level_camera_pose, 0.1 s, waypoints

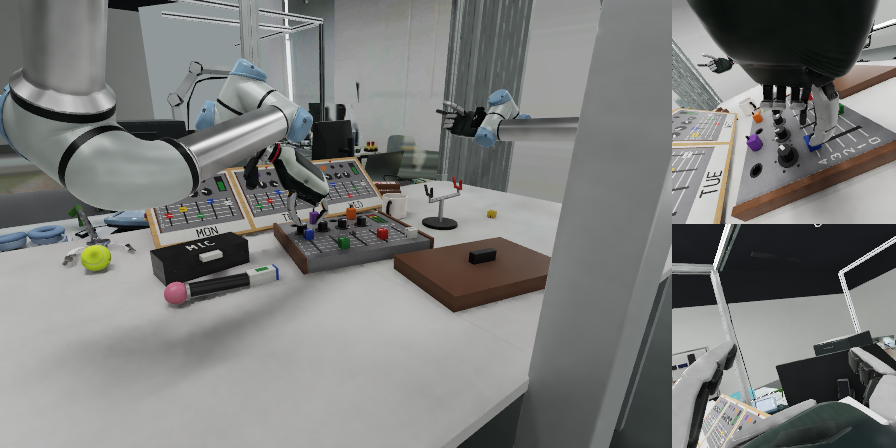R 475 3 1702, -92 -37 9, -2 27 96, 94, tips 37 78 213, 34 190 206, 11 102 144, -14 105 142, -31 108 141. L -82 305 968, -7 98 16, 92 0 39, 44, tips -31 94 213, -33 150 214, -14 98 148, 10 103 143, 26 109 141. Camera 398, 0 31 95, 100 0 0
R619501675408463509498527596094t500500500i500500500m500500500r500500500l500500500 L479576492493598516592500539044t500500500i500500500m500500500r500500500l500500500

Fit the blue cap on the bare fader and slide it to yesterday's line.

L479577492494598516592500539052
